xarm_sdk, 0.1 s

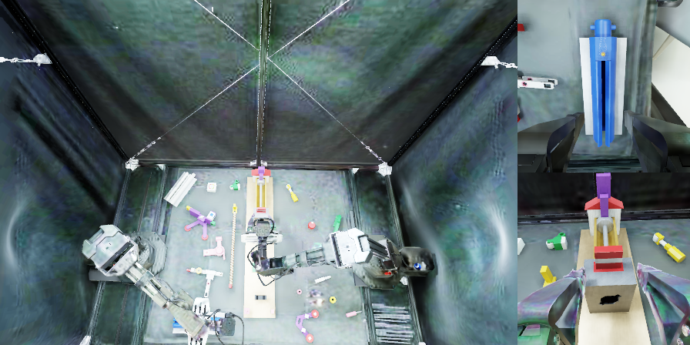R 139 -10 126, 95 2 -31, 2 -100 0, 50. L -229 197 106, 0 9 -100, -100 2 0, 44. Camera -208 17 1216, 45 -1 -89, 2 -100 2
right.set_servo_cartesian([138.6, -10.2, 126.0, 179.9, -72.2, 1.4])
right.set_gripper_position(707)
left.set_servo_cartesian([-228.9, 197.1, 106.3, 179.9, 5.3, -91.1])
left.set_gripper_position(621)

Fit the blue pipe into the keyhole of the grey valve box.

right.set_servo_cartesian([138.6, -10.3, 125.9, 179.8, -72.2, 1.7])
right.set_gripper_position(716)
left.set_servo_cartesian([-228.8, 197.9, 98.2, 179.9, 5.3, -90.8])
left.set_gripper_position(631)
